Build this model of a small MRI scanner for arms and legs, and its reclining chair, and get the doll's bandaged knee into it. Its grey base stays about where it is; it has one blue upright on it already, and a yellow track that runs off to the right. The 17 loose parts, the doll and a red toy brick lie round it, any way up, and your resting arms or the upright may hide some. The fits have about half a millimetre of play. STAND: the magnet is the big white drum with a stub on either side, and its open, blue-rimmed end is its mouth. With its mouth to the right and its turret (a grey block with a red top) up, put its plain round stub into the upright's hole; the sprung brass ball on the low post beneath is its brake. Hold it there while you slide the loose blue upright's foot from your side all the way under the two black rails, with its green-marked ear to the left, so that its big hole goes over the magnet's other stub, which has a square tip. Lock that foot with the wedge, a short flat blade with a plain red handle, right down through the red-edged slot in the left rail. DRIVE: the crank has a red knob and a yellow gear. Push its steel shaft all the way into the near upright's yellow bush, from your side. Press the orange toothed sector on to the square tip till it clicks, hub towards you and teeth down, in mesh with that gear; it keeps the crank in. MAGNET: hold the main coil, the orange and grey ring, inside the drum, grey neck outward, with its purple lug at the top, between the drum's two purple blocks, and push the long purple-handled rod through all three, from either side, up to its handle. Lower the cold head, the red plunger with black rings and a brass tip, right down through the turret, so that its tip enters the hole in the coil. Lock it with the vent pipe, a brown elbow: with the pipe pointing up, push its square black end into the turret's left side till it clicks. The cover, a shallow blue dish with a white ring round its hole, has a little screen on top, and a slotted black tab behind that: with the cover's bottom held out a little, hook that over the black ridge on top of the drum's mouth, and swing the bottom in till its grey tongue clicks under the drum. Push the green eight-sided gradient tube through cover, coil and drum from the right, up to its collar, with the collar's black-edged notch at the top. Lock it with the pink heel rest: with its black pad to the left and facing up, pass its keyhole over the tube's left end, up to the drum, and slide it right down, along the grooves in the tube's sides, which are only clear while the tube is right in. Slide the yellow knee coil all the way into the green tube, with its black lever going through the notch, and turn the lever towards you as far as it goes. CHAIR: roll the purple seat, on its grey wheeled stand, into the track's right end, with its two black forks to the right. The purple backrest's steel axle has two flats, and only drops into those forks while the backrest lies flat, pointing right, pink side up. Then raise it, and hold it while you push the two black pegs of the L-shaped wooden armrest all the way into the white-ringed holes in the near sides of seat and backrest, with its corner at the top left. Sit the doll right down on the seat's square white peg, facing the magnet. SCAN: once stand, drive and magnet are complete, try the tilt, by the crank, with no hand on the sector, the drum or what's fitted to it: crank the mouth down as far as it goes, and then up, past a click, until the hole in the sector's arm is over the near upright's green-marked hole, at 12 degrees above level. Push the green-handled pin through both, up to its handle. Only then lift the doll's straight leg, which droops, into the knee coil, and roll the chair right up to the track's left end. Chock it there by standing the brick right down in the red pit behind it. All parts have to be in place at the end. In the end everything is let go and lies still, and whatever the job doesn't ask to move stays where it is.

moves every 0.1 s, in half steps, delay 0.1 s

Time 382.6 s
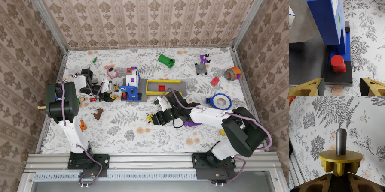C561 R502722337423564501555565553014 L456722377587550504499510401038

R464480516496504522490
R466482515496504522490
R465480512496504522490
R465482512496504522490
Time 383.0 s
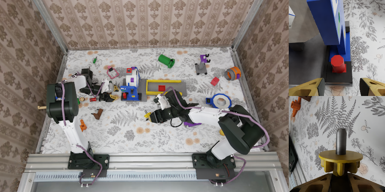C561 R499722339420560504554569547014 L456722377587550504499510401038

R469480510498500519490
R473480505501496516490
R477478502504494515490
R478480500505492513490
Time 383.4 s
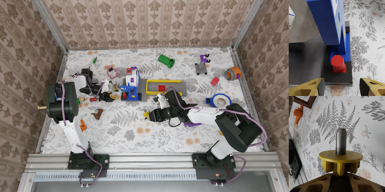C561 R498722341418557506554573543014 L456722377587550504499510401038

R480482500505492513490
R481484498504492511490
R484486497505492509490
R489488499504494506490
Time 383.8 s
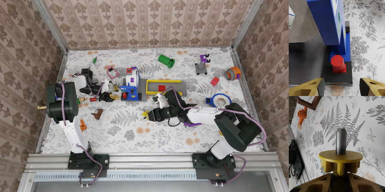C561 R496721341416555505551574544014 L456722377587550504499510401038

R493490501502496505490
R496494503
R498496504
R500496504
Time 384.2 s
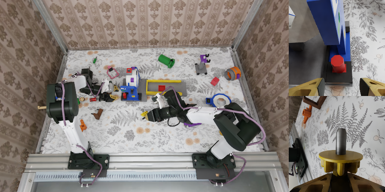C561 R495720340415552503548575545014 L456722377587550504499510401038

R500498504
R500498504
R500498504
R500498504
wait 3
R482500514495510506490
R468502525489520515490
R461504535483528521490
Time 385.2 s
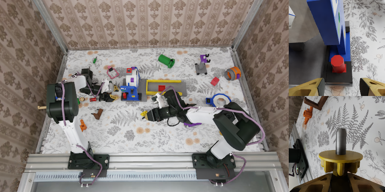C561 R494721341414551504547576544014 L456722377587550504499510401038

R457498539482532525490
R461494541484532525490
R463492540486532524490
R467492537487532523490
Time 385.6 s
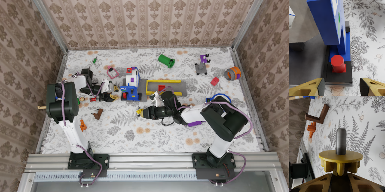C561 R488723345411544509544584531014 L456722377587550504499510401038

R468492536488530521490
R472490535490530522490
R474490536491528520490
R475486535493526519490
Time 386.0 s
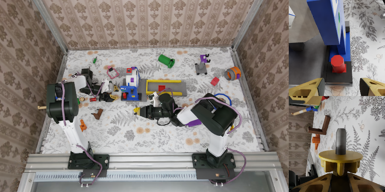C561 R483725348409538515540590519014 L456722377587550504499510401038

R475484535493526519490
R478486532494524517490
R481490531495522515490
R484490528495522515490
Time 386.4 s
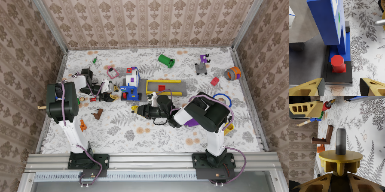C561 R480726351408533520536593512014 L456722377587550504499510401038

R485490526496520514490
R486490524496520514490
R486490524497518512490
R489492523497518512490
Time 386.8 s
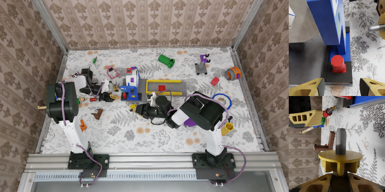C561 R477726353408530524532594507014 L456722377587550504499510401038

R490494522497518512490
R492494521498516510490
R492494521498516510490
R496490527500514509490
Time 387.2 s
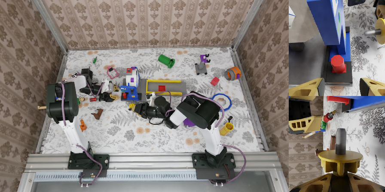C561 R476727355408528527530595503014 L456722377587550504499510401038

R501490531501514507490
R502490532500512504490
R507492532501512503490
R508496535501510503490
